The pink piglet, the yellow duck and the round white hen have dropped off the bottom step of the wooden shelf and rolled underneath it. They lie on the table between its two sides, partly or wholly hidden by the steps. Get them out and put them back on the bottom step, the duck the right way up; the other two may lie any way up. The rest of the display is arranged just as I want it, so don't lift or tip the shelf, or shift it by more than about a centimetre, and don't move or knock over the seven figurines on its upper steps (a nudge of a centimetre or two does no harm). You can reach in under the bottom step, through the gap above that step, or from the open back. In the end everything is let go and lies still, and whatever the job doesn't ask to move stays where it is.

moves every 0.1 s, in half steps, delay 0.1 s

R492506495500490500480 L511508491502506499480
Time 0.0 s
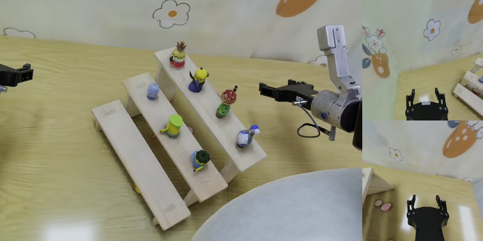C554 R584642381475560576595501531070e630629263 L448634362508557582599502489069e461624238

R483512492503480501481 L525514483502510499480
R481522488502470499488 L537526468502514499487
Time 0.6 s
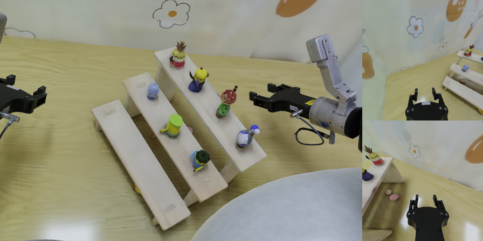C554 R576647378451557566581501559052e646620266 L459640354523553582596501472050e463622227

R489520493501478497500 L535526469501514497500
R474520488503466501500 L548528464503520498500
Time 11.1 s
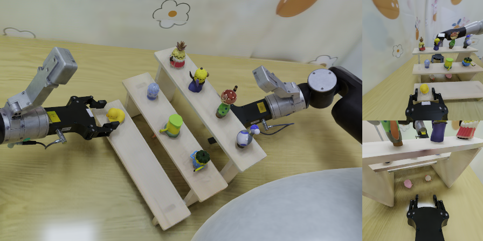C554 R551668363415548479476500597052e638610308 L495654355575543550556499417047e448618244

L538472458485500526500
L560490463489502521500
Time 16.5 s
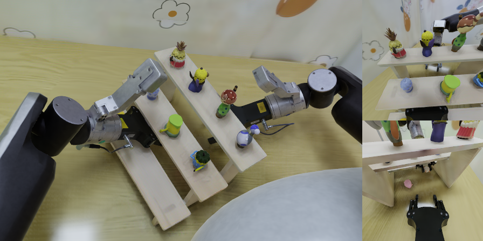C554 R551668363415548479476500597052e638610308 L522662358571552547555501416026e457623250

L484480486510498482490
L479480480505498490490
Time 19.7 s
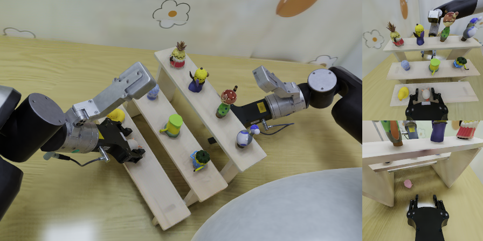C554 R551668363415548479476500597051e638610308 L508657343560570540556500417045e444614241

L489458460509500488506
L514474449509500488500
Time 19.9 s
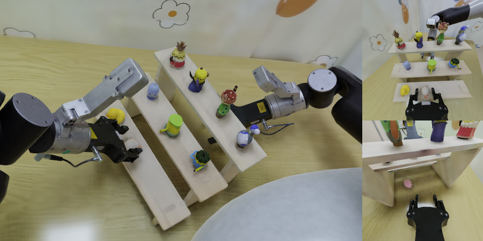C554 R551668363415548479476500597052e638610308 L507653340562566542556500417048e444613238

L539484448509500488500
L534494463504500491500
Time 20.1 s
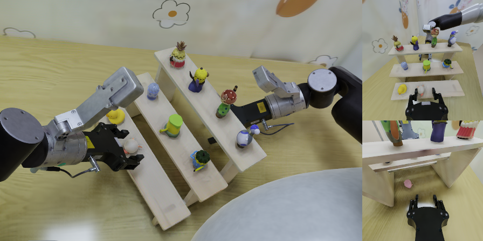C554 R551668363415548479476500597051e638610308 L509651335565562544556501417050e444612231

L541504475499500498500
L557508482498500504500
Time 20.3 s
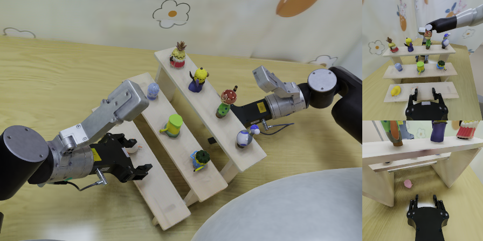C554 R551668363415548479476500597051e638610308 L512651332566561545556500417050e446612228

L556506480
L547510497
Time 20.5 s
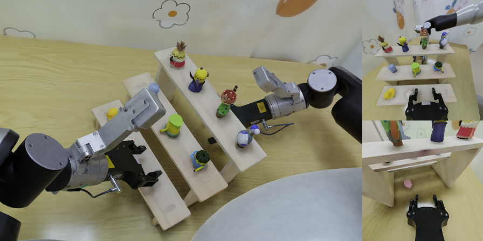C554 R551668363415548479476500597051e638610308 L518653330565562544556500417050e448613227

L546520507
L535516507
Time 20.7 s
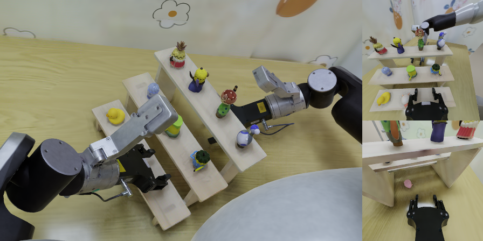C554 R551668363415548479476500597051e638610308 L522654330565562544556500417050e449615228

L523514511500500500500
L518516517
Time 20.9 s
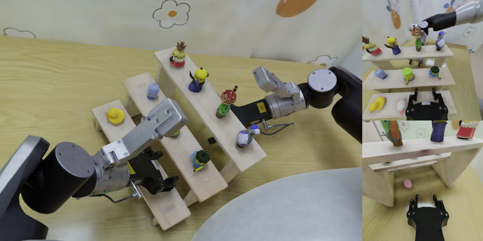C554 R551668363415548479476500597051e638610308 L526656330565562544556500417050e451617230

L518514517498500501500
L512512516
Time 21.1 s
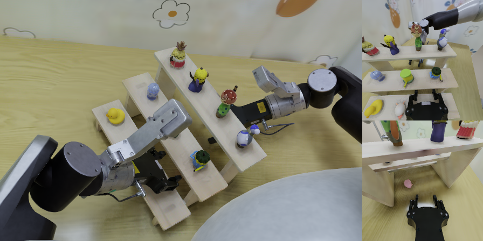C554 R551668363415548479476500597051e638610308 L528658332565563543556500417050e453618231

L510506513
L508504509499500503500
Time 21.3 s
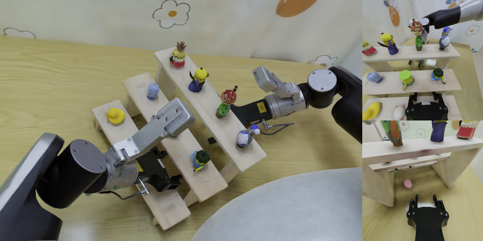C554 R551668363415548479476500597051e638610308 L529659333565563543556499417050e454619233

L506506510499500506500
L506506510499500506500
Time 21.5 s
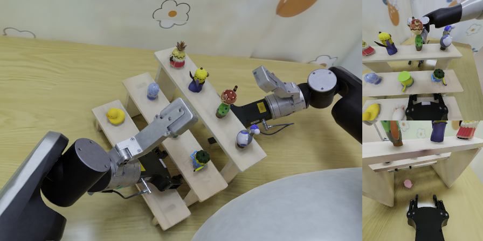C554 R551668363415548479476500597051e638610308 L530660334564564543556500417050e454620234

L506506510498500504500
L508506509498500504500
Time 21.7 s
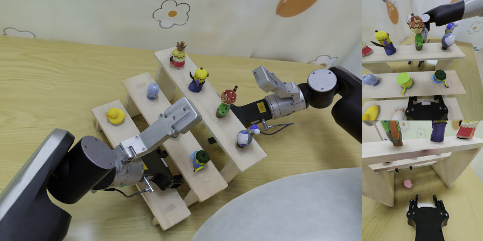C554 R551668363415548479476500597051e638610308 L530661334563566542556500417050e455621236

L504502507
L502498503
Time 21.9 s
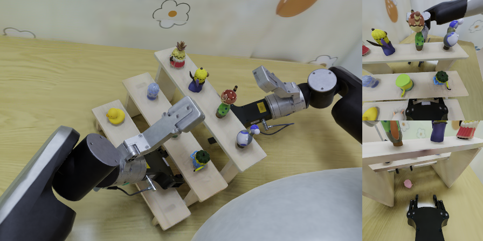C554 R551668363415548479476500597051e638610308 L531662335562567542556500417050e455621237

hold
hold
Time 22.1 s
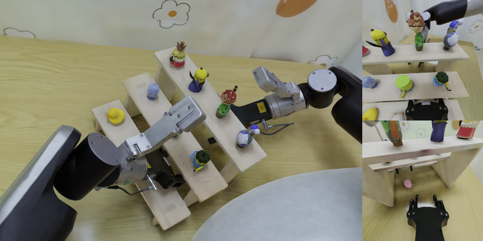C554 R551668363415548479476500597051e638610308 L531662335562567542556500417050e455622238

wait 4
L511510507
L523522511
L531528516
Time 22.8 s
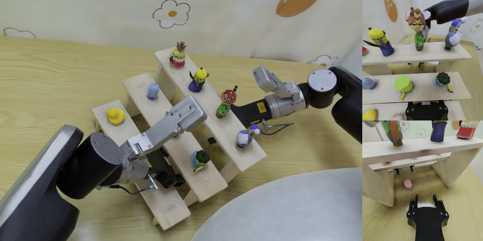C554 R551668363415548479476500597051e638610308 L532663336561567541556500417050e456622239

L535530519
L532528518
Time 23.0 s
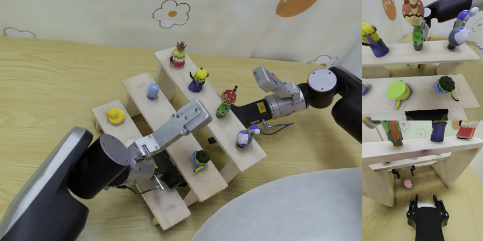C554 R551668363415548479476500597051e638610308 L535667338561567541556500417050e459624241

L528524516
L520520514
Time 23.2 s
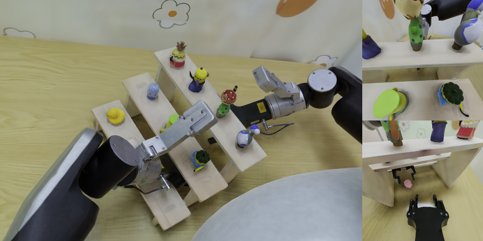C554 R551668363415548479476500597051e638610308 L538670339562567541556500417050e461625242

L517516513
L510508508
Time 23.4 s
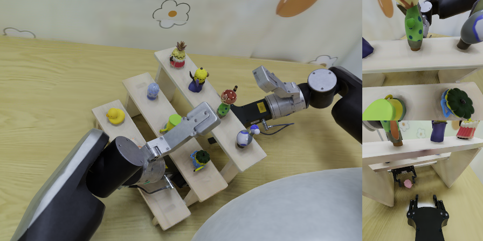C554 R551668363415548479476500597051e638610308 L540672341562567541556500417050e463626244

L504500502
L498498501500500500460
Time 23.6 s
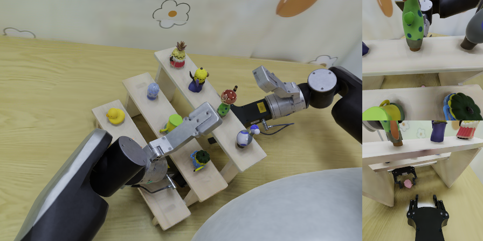C554 R551668363415548479476500597051e638610308 L541672341562567541556500417050e464627244

L498500501500500500460
L501498502500500500461
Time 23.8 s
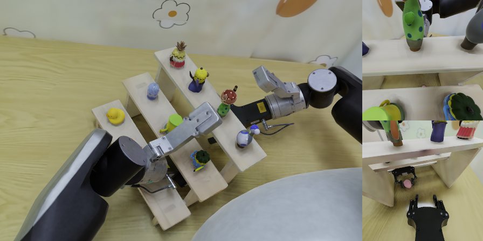C554 R551668363415548479476500597051e638610308 L541672341562567541556500417036e464627244

L500500500500500500466
L500500500500500500466
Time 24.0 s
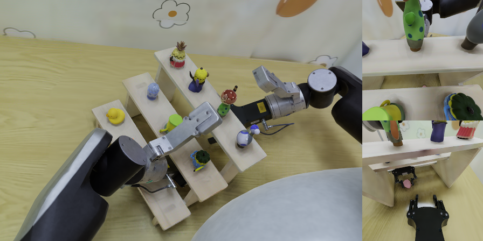C554 R551668363415548479476500597051e638610308 L541672341562567541556500417034e464627245

L500500500500500500466
L491488494
L481478488
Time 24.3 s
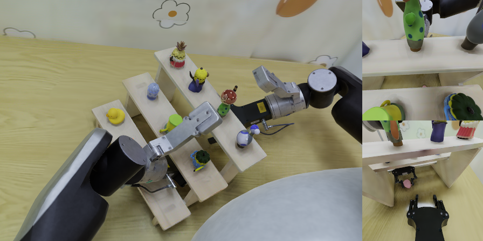C554 R551668363415548479476500597051e638610308 L541672341562567541556500417034e463626244

L474474485
L475476482
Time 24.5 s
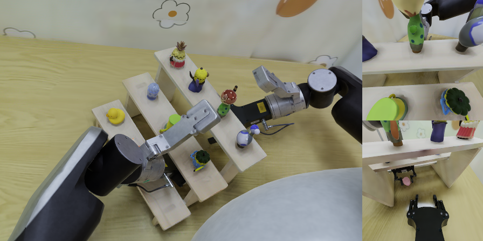C554 R551668363415548479476500597051e638610308 L538669340562567541556500417034e461625243

L485486488
L495496496
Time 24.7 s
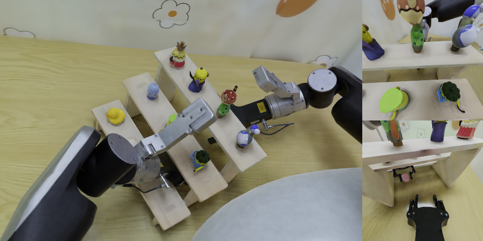C554 R551668363415548479476500597051e638610308 L537667339562567541556500417034e460625242

hold
hold
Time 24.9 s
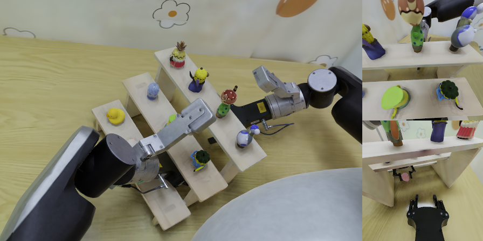C554 R551668363415548479476500597051e638610308 L537667338562567541556500417034e460624241

L495490496506500491490
L491482494511500484490
L480478486514500480490
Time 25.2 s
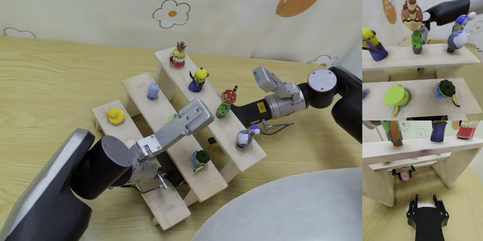C554 R551668363415548479476500597051e638610308 L537665338565563543555500417034e459624239

L477470486516500476490
L471472480510498482490
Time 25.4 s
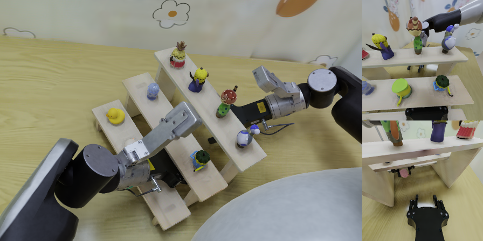C554 R551668363415548479476500597051e638610308 L535661337570554547555500417034e458622234

L469478477505498490490
L470482474499500503490
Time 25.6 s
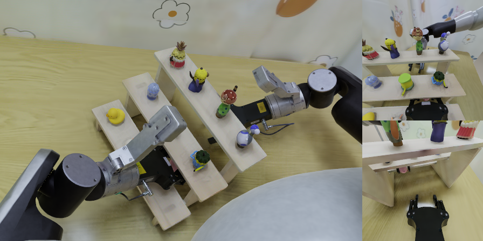C554 R551668363415548479476500597051e638610308 L532658335573548549556500417034e457620230

L468492470491500512490
L481494481495500510490
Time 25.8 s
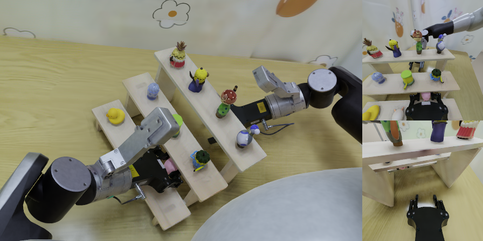C554 R551668363415548479476500597051e638610308 L529657333572550548556500417034e455618227

L483498484493500511490
L478500483489500516490
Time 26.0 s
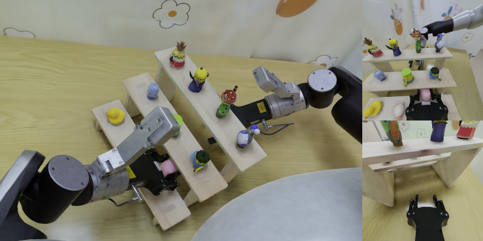C554 R551668363415548479476500597051e638610308 L527657331570554547556500417034e453617227

L479496485491502515490
L486494492496502509490
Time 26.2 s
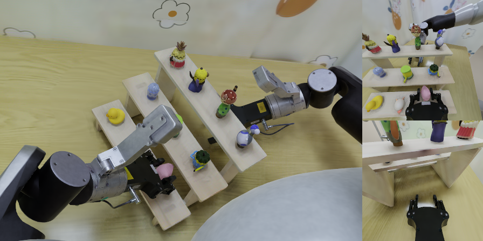C554 R551668363415548479476500597051e638610308 L525657329567560544556499417034e451615227

L488500496498500508490
L490504495497500507490
